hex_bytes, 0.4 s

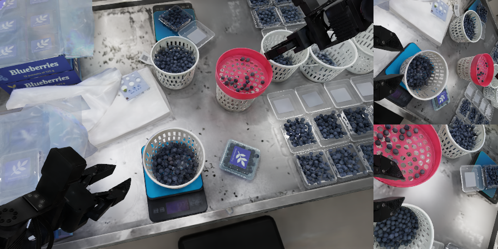R 292 631 550, -33 88 34, 78 5 63, 32. L -148 555 118, 40 77 50, 79 0 -62, 44. Camera 826, 1 91 41, 100 -1 0

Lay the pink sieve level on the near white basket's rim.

8087E884F8068027F9B11800800800800800800918
